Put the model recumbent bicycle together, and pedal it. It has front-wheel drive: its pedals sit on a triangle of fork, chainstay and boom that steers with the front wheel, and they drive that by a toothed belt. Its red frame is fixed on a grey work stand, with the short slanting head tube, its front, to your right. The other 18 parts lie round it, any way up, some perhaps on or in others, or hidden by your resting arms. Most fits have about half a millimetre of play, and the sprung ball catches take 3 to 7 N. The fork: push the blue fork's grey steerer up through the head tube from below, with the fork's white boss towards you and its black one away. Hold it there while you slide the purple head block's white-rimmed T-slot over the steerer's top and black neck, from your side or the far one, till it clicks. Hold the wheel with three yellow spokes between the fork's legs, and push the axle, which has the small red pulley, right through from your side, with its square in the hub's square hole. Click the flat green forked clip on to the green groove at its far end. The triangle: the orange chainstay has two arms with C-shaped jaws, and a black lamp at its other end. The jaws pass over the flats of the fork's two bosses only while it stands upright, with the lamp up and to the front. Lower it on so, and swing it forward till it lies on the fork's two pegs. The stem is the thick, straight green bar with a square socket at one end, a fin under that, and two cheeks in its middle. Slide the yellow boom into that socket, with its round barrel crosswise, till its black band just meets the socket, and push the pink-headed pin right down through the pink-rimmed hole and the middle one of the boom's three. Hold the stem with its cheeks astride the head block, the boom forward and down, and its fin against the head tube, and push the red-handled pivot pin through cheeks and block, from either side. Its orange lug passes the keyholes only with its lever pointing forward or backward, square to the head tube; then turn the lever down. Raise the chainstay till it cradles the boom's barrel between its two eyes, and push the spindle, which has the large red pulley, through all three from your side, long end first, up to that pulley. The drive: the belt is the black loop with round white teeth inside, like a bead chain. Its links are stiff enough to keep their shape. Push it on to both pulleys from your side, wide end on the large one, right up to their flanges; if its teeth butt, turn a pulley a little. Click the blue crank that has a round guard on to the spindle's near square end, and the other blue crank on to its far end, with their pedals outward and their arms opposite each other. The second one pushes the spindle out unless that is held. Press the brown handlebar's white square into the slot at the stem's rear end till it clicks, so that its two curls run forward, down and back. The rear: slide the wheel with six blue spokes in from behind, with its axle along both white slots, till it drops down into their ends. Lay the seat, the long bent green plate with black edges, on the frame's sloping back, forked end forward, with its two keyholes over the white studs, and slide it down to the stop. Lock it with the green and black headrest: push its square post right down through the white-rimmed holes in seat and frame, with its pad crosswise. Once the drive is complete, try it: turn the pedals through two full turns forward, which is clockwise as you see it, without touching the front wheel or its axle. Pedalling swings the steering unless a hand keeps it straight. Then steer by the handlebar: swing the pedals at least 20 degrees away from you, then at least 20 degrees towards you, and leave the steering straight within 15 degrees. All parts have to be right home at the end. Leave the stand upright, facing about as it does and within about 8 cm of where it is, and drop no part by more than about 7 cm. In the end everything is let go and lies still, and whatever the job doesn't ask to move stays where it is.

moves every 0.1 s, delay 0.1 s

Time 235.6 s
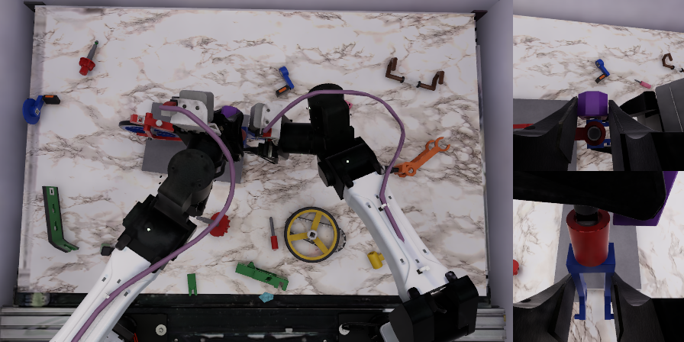C585 R494672282407535512512500599036 L490648291528531591593468482028

R500497503 L501504502
R500497503 L501505502
R500497503 L501505501
R500497503 L500506501
R500497503 L501506501
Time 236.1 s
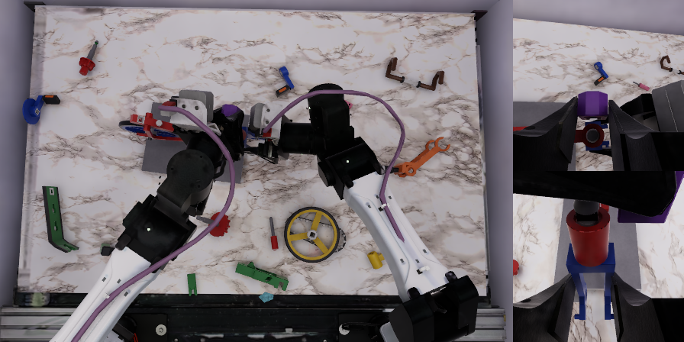C585 R494672282407535512512500599036 L491647291528530591593468482028

R500497503 L500505501
R500497503 L501504500
R500497503
R500497503
R500497503
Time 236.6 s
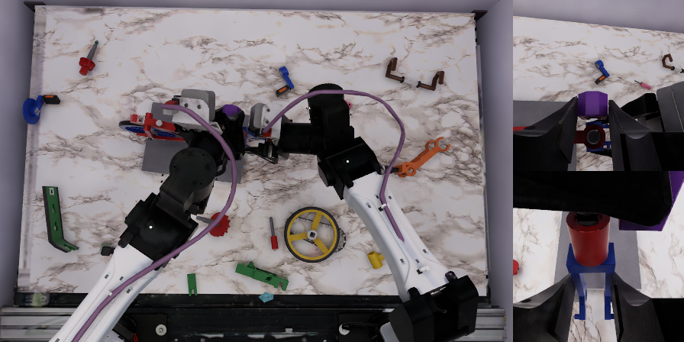C585 R494672282407535512512500599036 L491649291528531591593468482028

R500497503 L499500498
R500497503 L499500497
R500497503 L499500495
R500497503 L499501494
R500497503 L498501493
R500497503 L498499492
R500497503 L499496493
R500497503 L499493493
R500497503 L499491494
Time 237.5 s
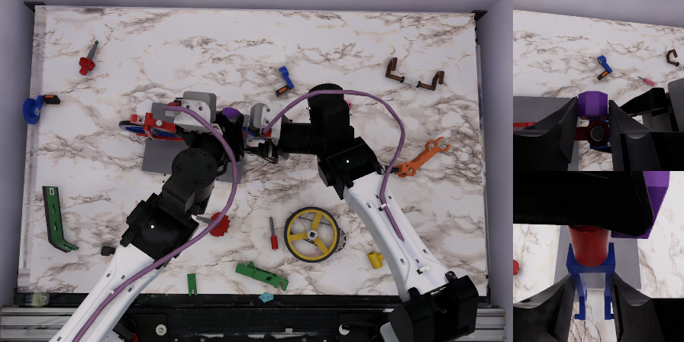C585 R494672282407535512512500599036 L490652291527533590594469483028

R500497503 L499490494
R500497503 L499489495503499498490
R500497503 L499489495503499498490
R500497503 L499489495
R500497503 L499489495
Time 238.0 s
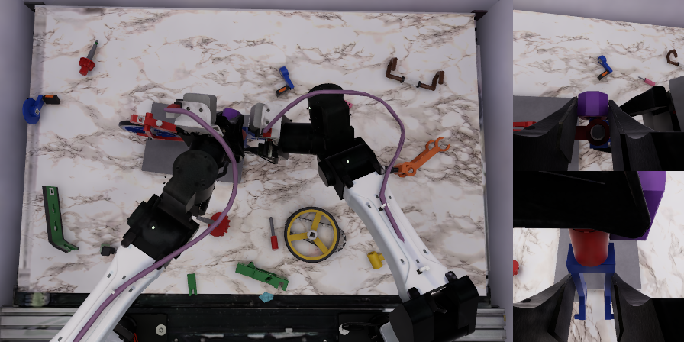C585 R494672282407535512512500599036 L490652290527532591594469483028

R500497503 L499490495
R500497503 L500493495
R500497503 L501497496
R500497504 L501503499
R500497504 L499511503497500502490
